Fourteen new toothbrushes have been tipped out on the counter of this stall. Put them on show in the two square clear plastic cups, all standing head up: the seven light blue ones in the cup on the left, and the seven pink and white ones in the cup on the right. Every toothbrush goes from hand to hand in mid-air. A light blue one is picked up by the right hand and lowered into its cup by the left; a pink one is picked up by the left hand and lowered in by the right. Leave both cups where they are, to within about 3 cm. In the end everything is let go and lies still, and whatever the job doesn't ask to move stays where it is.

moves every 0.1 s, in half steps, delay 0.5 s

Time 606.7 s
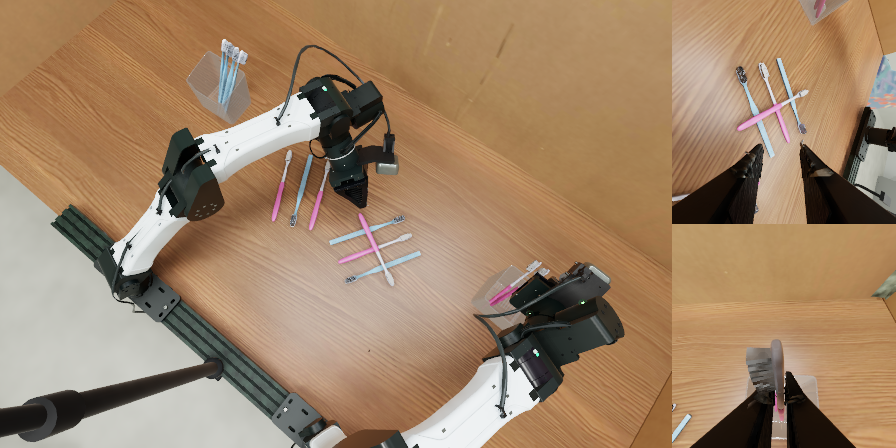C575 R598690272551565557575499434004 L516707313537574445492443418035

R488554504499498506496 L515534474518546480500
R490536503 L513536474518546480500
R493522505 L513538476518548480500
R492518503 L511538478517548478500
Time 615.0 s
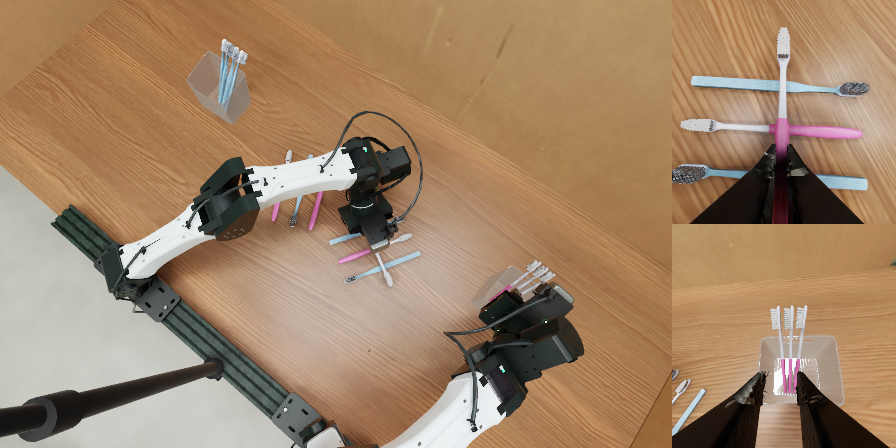C575 R584695266545567559574508433023 L522732299519583448408496461011

R436472520514506512500 L491414511471476481490
R436470520516508512500 L488412514469474482490
R432472521514508514500 L486408516469474480490
R438474518514508512500 L486410516471476481490
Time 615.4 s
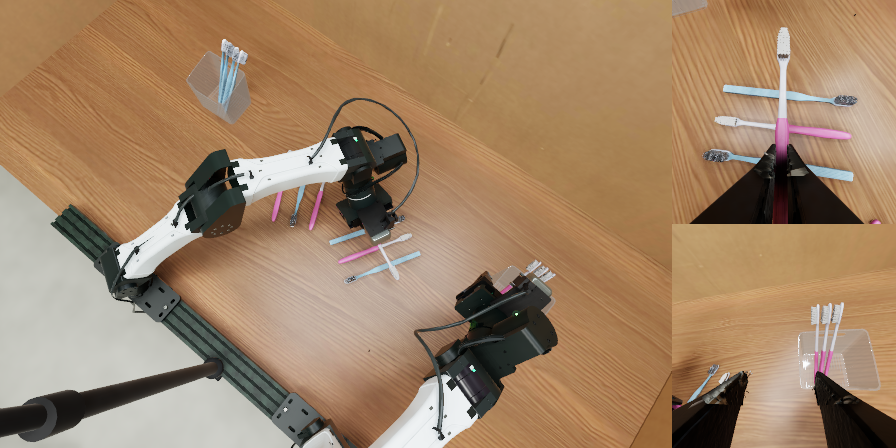C575 R573691271541565564574516435053 L523724301529580447411501454011

R438470518514510514500 L484408520469474480490
R434472519514510514500 L480410521469474478490
R441474516514510512500 L478418517469476482490
R442472518516510514500 L475418521468476484490
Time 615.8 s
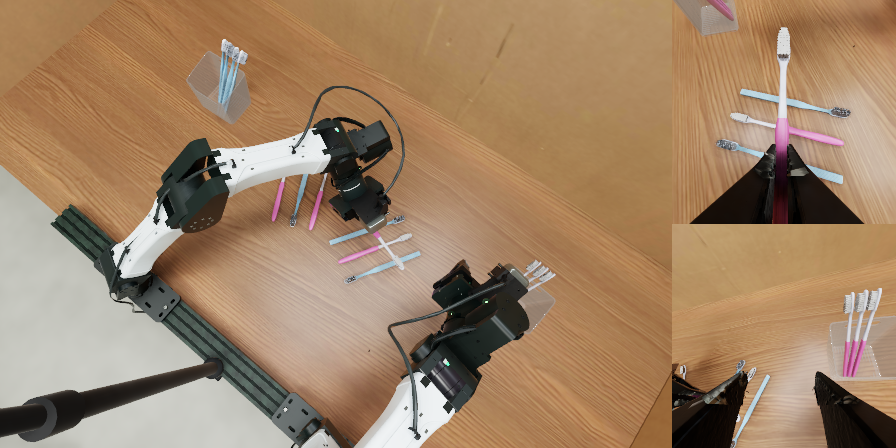C575 R561689276536565567573526436053 L521719303541571442418501443011

R440470522516510514500 L473418522467476482490
R446468521516510512500 L475424521470478484490
R444466519518510512500 L471424522468478484490
R440468520518512514500 L469424522467476482490
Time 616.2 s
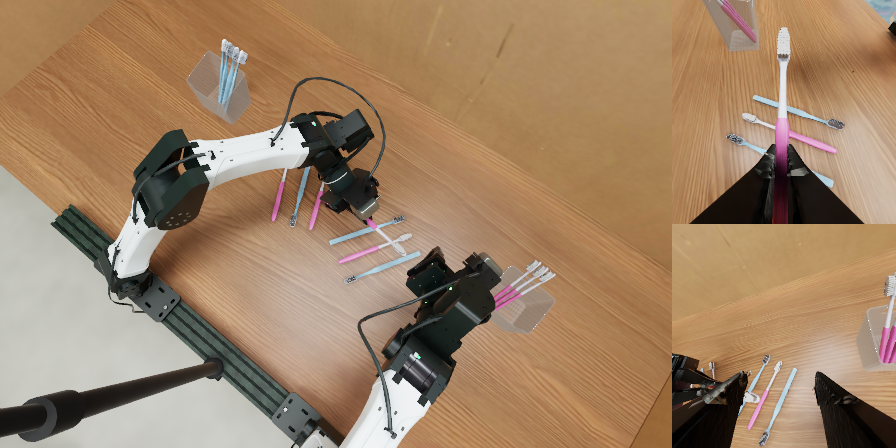C575 R549687281532563571570534438053 L518713306553561441426500433011

R446470517516510514500 L468430520468480486490
R448466519516512514500 L464430521466480488490
R446462523518512514500 L463432523466478484490
R450458522518510512500 L462436521468480488490
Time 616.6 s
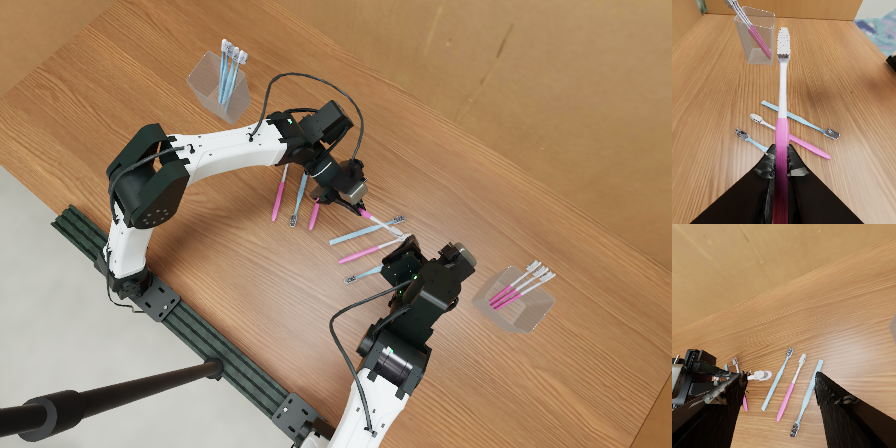C575 R537685287527561574566544439053 L515708309566548442436496424011

R451464526516512514500 L460440519465482492490
R448468533516512516500 L464442521469484492490
R454468536514512514500 L466446518473488493490
R464484549512512515500 L470444520483494496490
